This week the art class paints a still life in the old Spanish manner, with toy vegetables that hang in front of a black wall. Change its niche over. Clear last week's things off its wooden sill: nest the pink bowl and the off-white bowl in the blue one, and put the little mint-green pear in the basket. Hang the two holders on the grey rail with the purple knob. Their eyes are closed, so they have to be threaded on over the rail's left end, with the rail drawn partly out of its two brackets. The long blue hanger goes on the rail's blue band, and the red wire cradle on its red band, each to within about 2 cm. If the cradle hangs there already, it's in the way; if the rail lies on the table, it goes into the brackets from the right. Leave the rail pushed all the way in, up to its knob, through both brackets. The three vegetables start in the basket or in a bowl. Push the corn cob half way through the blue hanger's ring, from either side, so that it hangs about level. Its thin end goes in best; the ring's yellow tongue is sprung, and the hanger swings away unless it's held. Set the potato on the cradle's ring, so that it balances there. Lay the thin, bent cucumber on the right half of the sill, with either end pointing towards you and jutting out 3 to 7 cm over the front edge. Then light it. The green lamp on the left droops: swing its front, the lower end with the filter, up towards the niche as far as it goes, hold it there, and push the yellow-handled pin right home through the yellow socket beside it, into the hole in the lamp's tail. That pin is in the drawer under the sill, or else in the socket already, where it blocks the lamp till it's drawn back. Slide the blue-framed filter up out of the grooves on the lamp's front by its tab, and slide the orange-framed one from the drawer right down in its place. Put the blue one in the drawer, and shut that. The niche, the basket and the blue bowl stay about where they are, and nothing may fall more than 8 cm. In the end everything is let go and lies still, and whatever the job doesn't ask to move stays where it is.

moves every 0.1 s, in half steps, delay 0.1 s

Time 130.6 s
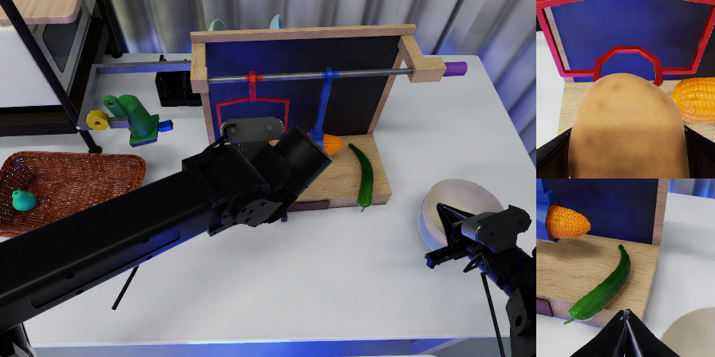C556 R571630325466534588593500536000 L495621344492559581600500509061

L500496502
L496496502
L498496502
L498496502
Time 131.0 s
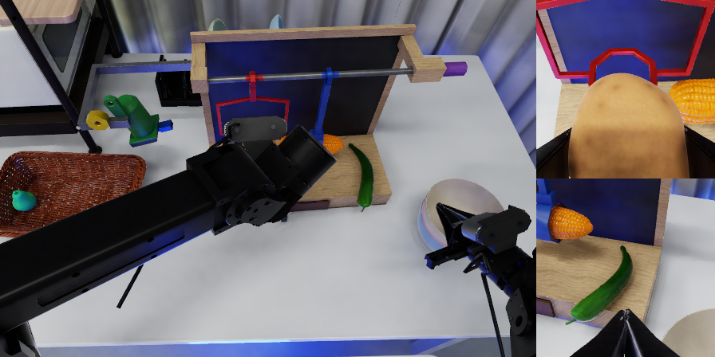C556 R570630325465534588593500537000 L496621344492558581600500509061

hold
hold
L495496514504498500490
L493496524
L492496542
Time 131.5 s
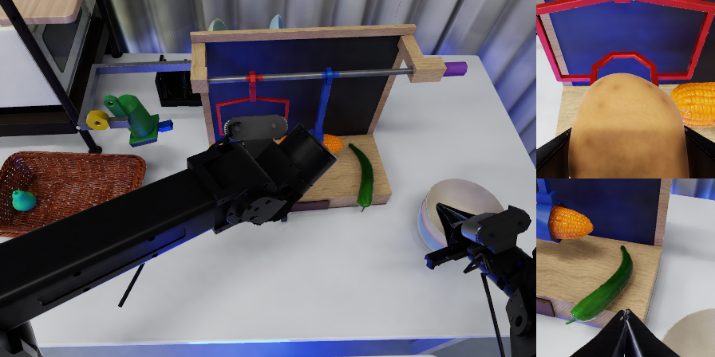C556 R570630325465534588593500537000 L495620345492558581599500510061

L493496554
L495496558
L497496558
L499498554
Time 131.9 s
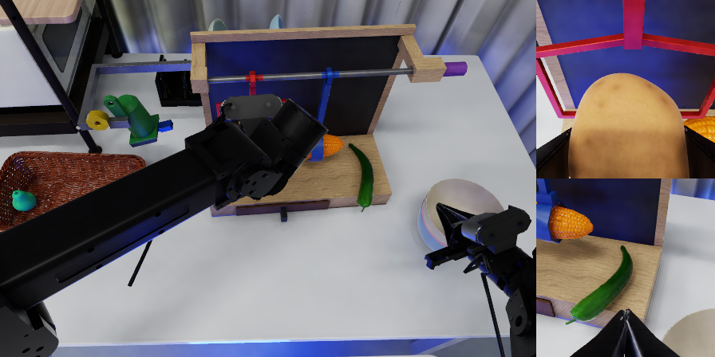C556 R570630325465534588593500537000 L493620355490556582599500512061

L499500550
L502506534
L503510522
L505514510
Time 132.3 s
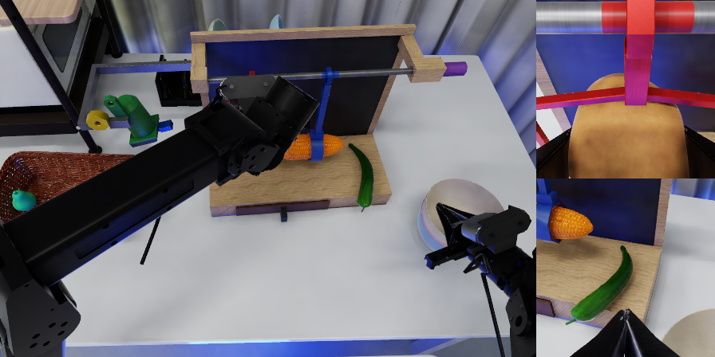C556 R570630325465534588593500537000 L492620362490557582599501512061

L506516506
L504516502
L504514502
L502508502500504500517
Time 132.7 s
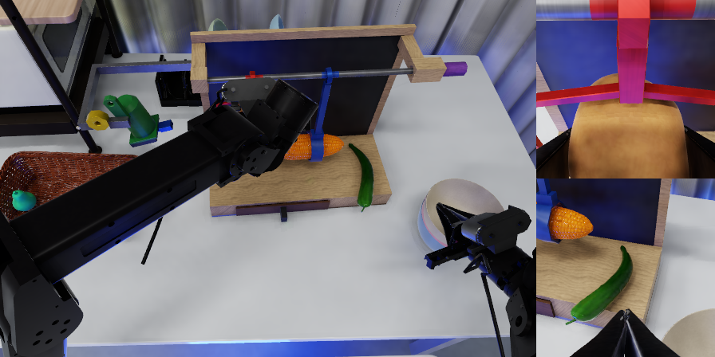C556 R570630325465534588593500537000 L493622363490557582599501512061

L502506502500504500517
L502506500498502500512
L502506500
L502506500
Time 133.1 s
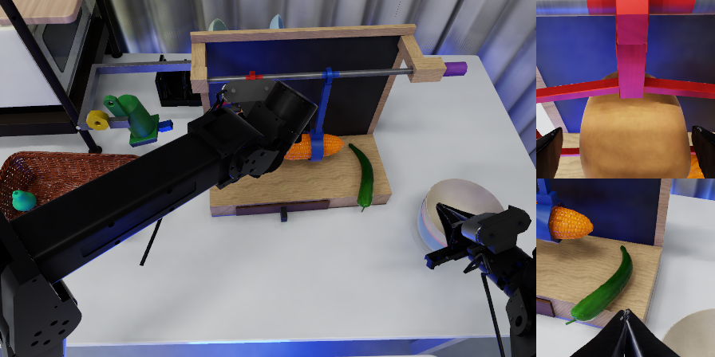C556 R570630325465534588593500537000 L493622363490556582599501511077

L502504500
L502504500
L503504490
L505502480
L506502464
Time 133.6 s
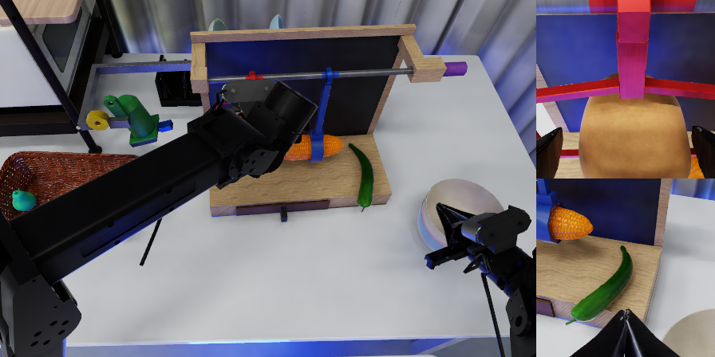C556 R570630325465534588593500537000 L493622363490556582599501511077

L507500452
L507504438
L508504432
L514524435492502500494
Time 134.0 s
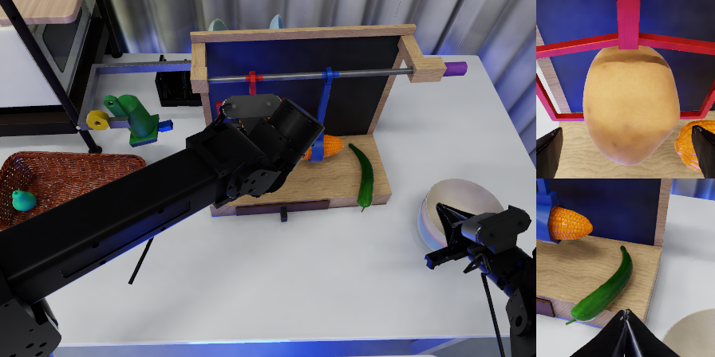C556 R570630325465534588593500537000 L494621354491556582599501510077

L519544441486502497494
L514542461488502499500
L515554475486500497488
L523568479482502497489
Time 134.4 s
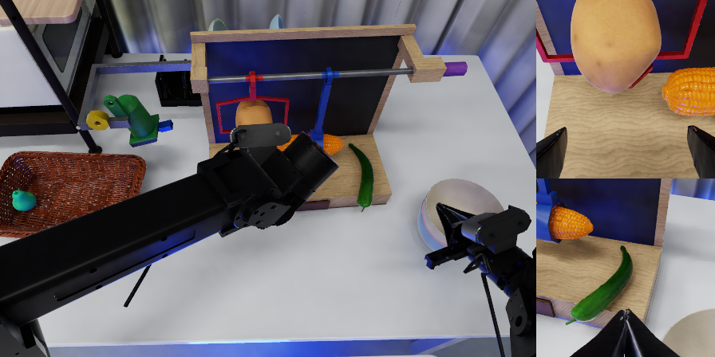C556 R570630325465534588593500537000 L498626344492560580600500509069

L527580477478504497494
L527582477478502497489
L527580477478502497489
L527578479478502499493
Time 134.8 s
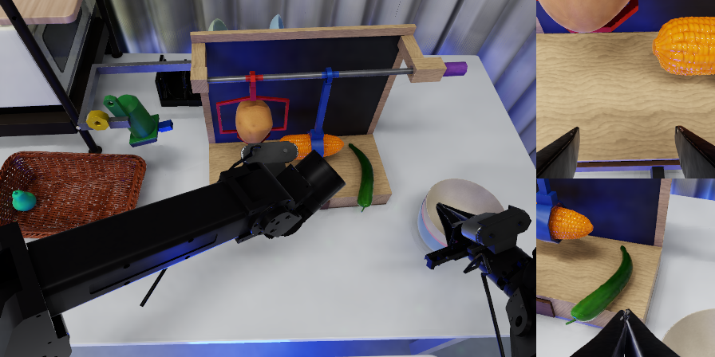C556 R570630325465534588593500537000 L501637342493567574600500509057

L525574479480500499488
L523564481482500497489
L519552483484500497494
L517542487486500497500
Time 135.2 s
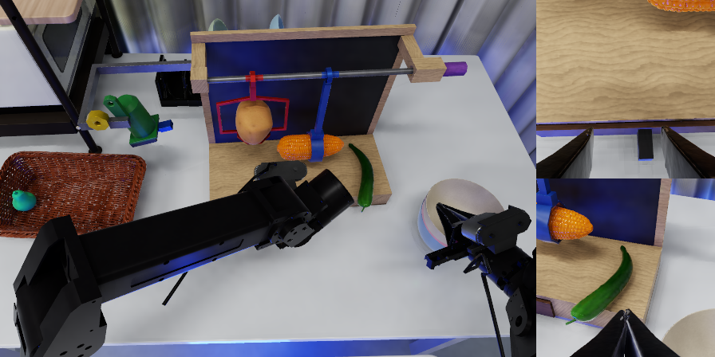C556 R570630325465534588593500537000 L506652338494576565600500509040

L513532491490500497500
L509528490492500500494
L509524490492500500494
L508524492492500500500
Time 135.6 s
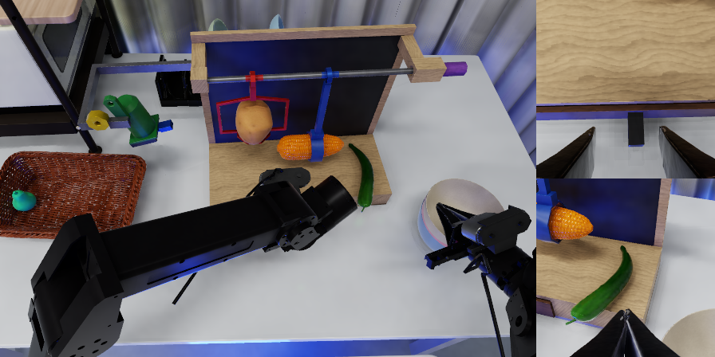C556 R570630325465534588593500537000 L508657337494579561600500510036

L506522492492500500500
L507520490492500500500
L507520490492500500500
L504520492492500500500
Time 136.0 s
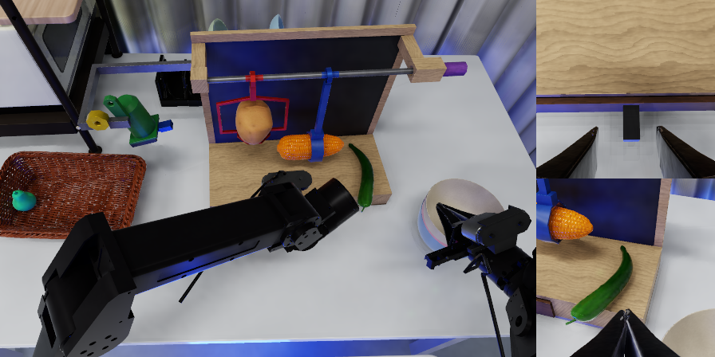C556 R570630325465534588593500537000 L509660336494580559599500510035

L502514492
L500508494
L500506496
L500506496
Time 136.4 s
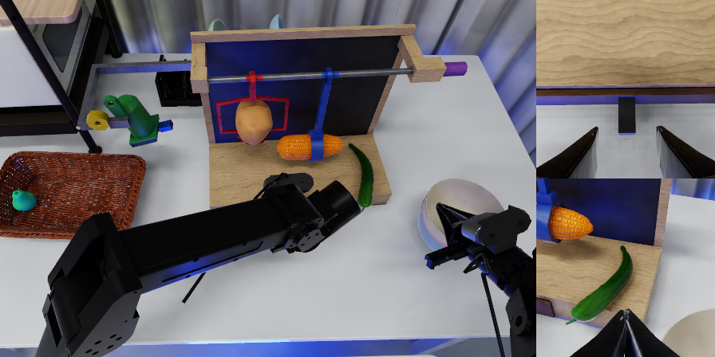C556 R570630325465534588593500537000 L510661336494581558599500510035

L500506494
L502506494
L500506496
L500506496
L500506494
L500506494
L500506496
L500506496
L500506496
L500508494
L500508494
L500506496
L498506496
L498506496
L498516502
L498528506
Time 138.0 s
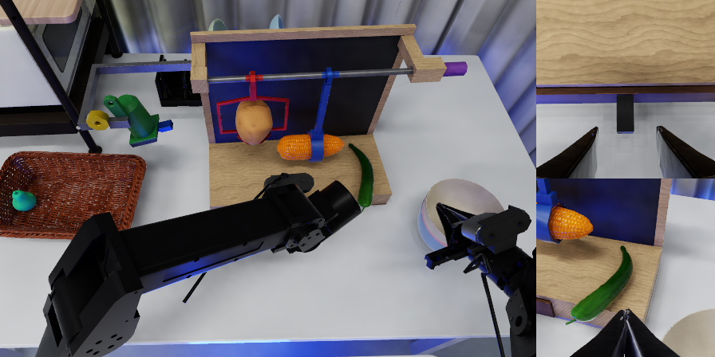C556 R570630325465534588593500537000 L510661336494582558599500510035

L495540514
L493544520
L495538522
L497532518
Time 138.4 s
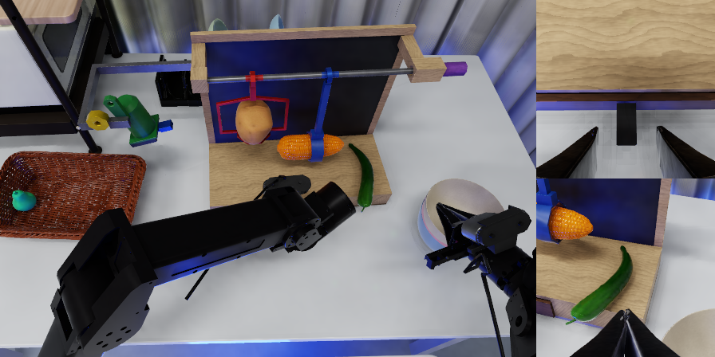C556 R570630325465534588593500537000 L510667339494582557599500511035

L499524512
L498520508
L498514504498502502466
L498510500498502502466
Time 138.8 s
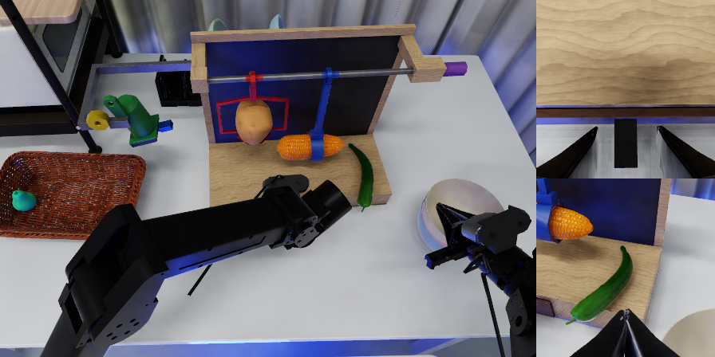C556 R570630325465534588593500537000 L510670341494582557599500511028

L498508498498502502479
L502506498498502500489
L502506498498502500489
L502506498498502500489
L500506498
L500506498
L500506498
L502506498
L503506486
L503506474
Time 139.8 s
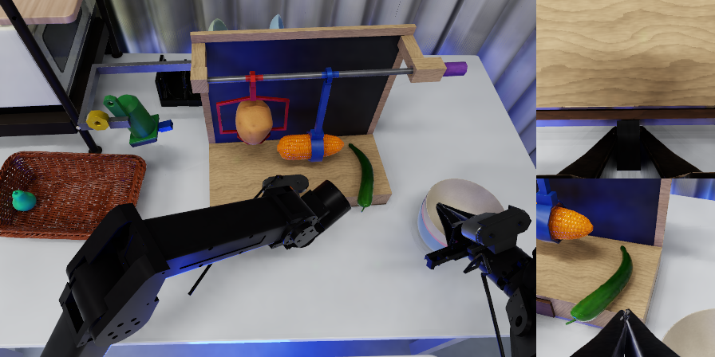C556 R570630325465534588593500537000 L509671341494582557599500511012

L505506454
L503508438
L506508430
L506506428
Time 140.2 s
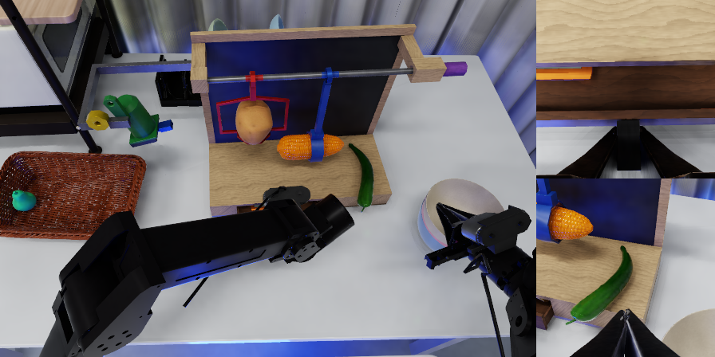C556 R570630325465534588593500537000 L510671334494581558599500510012

L504506430
L504506432
L503506442
L503506452
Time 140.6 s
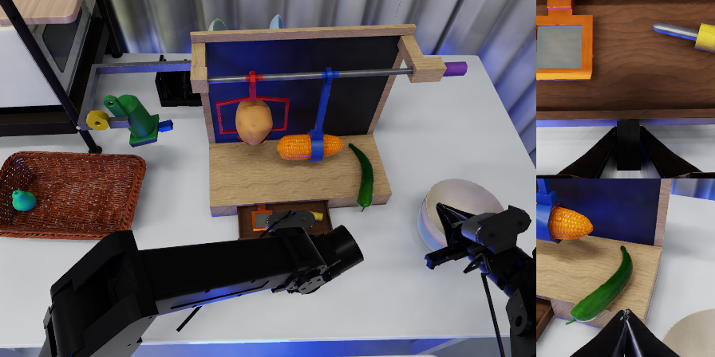C556 R570630325465534588593500537000 L511671323494581558599500510012

L502506466
L502506472
L499506482496500500519
L499506486496500500519
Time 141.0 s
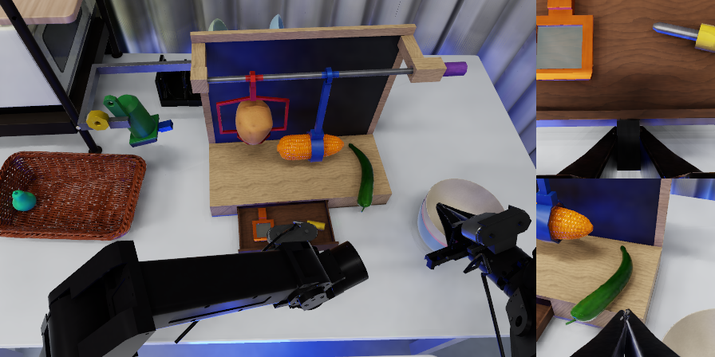C556 R570630325465534588593500537000 L512671318494581558599500510013

L498506492498500500515
L496502496
L494500498
L494500500
